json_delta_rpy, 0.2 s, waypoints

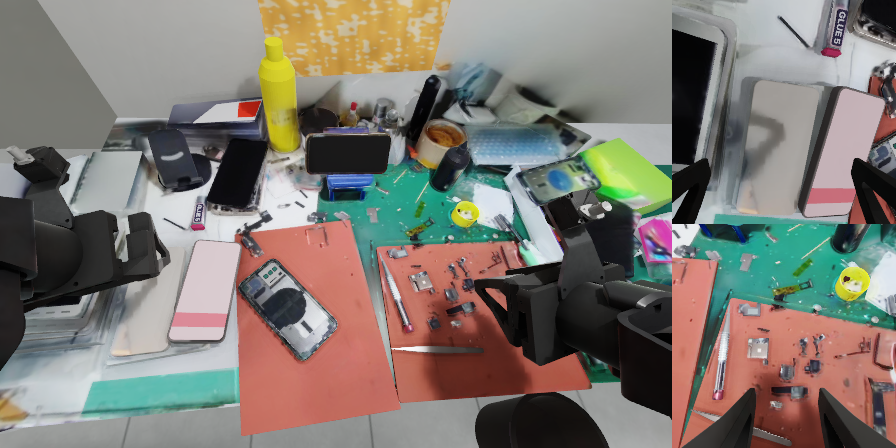R 465 -220 117, 59 15 -79, 24 -97 -1, 41. L 508 217 92, 30 -5 -95, 22 -97 12, 95. Camera 364 -4 422, 52 -9 -85, -6 -100 7

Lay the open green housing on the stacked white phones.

{"right": {"grip": 0.42}, "left": {"position": {"x": 0.2, "y": -29.4, "z": 3.2}, "rotation": {"roll": 2.4, "pitch": 6.7, "yaw": 5.6}, "grip": 0.96}}
